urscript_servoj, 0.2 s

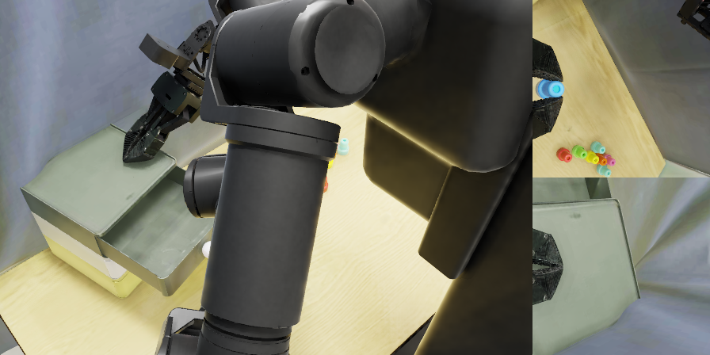R joints -49 -12 78 -82 -34 29 20, 396 231 224, 8 80 -60, 100 -9 0, 0. L joints 28 38 -28 -141 22 48 14, 254 53 191, 56 -43 -71, -60 -80 1, 18. Camera -260 492 972, 47 -43 -77, -67 -74 0
servoj([-0.8606, -0.2087, 1.3559, -1.4370, -0.6010, 0.4977, 0.3441]) # right
rq_move(255) # right
servoj([0.4946, 0.6715, -0.4922, -2.4687, 0.3800, 0.8306, 0.2486]) # left
rq_move(207) # left

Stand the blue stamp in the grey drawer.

servoj([-0.8615, -0.2079, 1.3586, -1.4391, -0.6025, 0.5129, 0.3383]) # right
servoj([0.6384, 0.6359, -0.2364, -2.6655, 0.4717, 0.9646, 0.2667]) # left
rq_move(248) # left
